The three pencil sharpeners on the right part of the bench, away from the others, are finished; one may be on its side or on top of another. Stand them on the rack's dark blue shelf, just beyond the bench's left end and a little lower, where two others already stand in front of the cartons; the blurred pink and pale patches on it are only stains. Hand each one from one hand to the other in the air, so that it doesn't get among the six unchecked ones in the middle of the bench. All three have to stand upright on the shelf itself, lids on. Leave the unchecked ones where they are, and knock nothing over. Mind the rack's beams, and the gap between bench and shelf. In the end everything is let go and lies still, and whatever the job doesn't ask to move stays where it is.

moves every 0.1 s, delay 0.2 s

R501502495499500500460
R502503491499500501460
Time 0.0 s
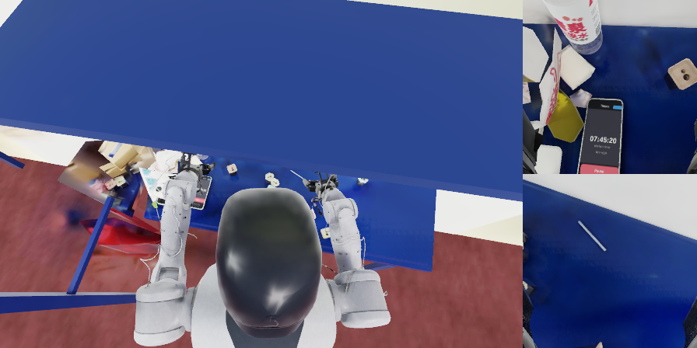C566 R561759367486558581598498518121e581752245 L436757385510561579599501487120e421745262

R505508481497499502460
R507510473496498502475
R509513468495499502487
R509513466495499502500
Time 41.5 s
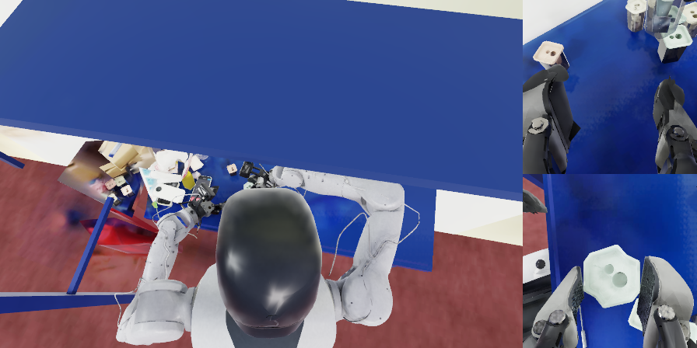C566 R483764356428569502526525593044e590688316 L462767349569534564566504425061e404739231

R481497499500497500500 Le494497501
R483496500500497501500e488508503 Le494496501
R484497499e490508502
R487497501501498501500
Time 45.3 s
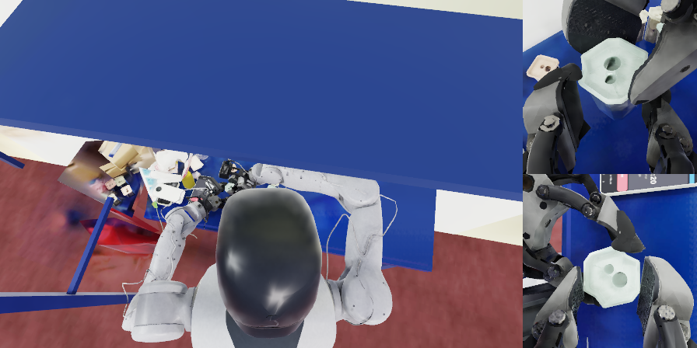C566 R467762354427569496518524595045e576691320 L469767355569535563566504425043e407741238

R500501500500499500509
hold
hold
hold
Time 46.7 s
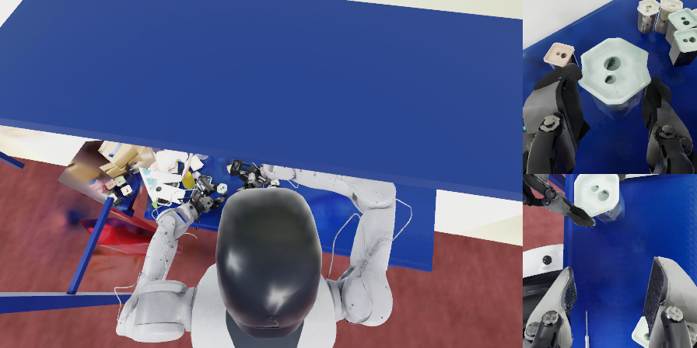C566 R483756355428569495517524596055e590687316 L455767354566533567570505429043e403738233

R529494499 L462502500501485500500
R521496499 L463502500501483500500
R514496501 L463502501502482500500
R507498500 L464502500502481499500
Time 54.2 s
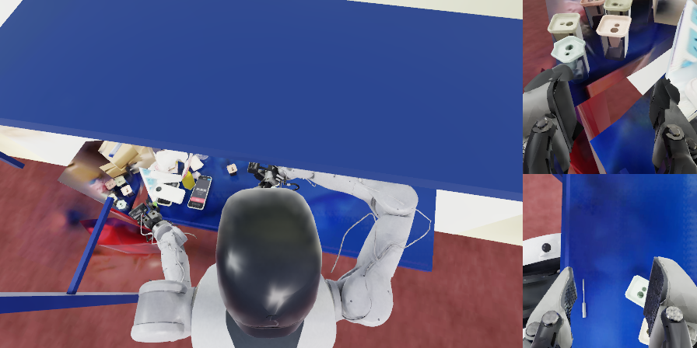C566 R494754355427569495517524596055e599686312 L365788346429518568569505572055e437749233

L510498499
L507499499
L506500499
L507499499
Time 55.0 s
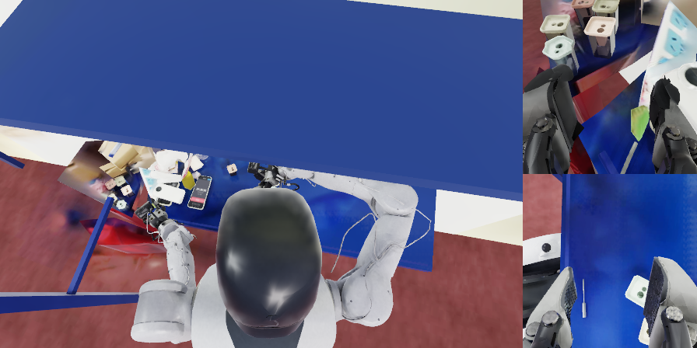C566 R494754355427569495517524596055e599686312 L371786346429518568569505572055e439749232

L501502498
L501502498
L501502499
hold
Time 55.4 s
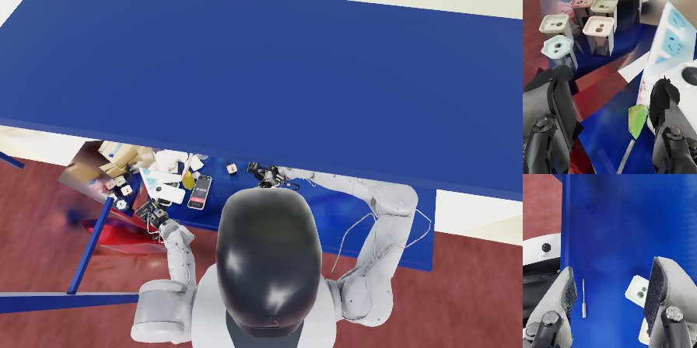C566 R494754355427569495517524596055e599686312 L371786346429519568569505572055e439749232

hold
hold
hold
hold
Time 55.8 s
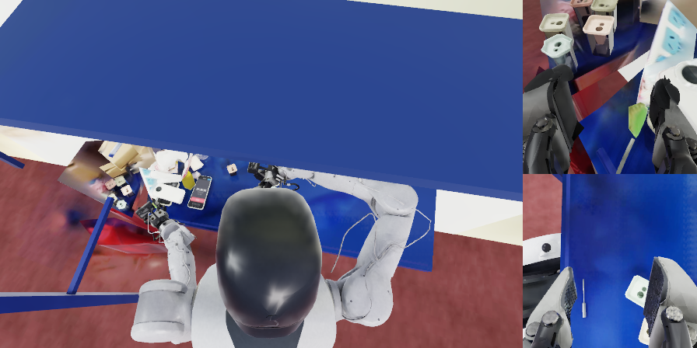C566 R494754355427569495517524596055e599686312 L371786346429519567569505572055e440749231

hold
hold
hold
hold
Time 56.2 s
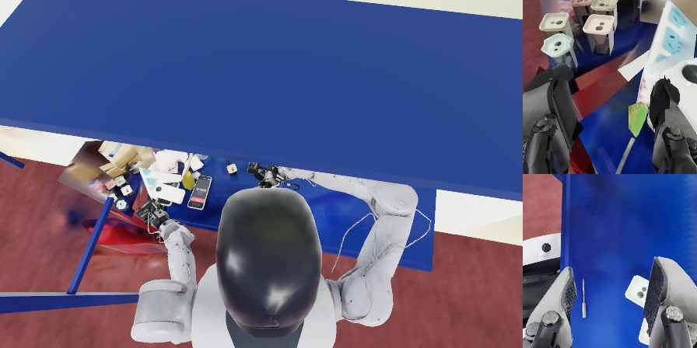C566 R494754355427569495517524596055e599686312 L371786346429519567569506572055e440749231

hold
hold
hold
hold
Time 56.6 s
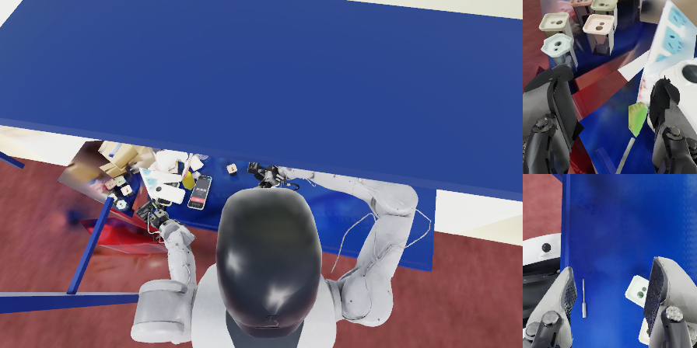C566 R494754355427569495517524596055e599686312 L371786346429519567569506572055e440749231

done
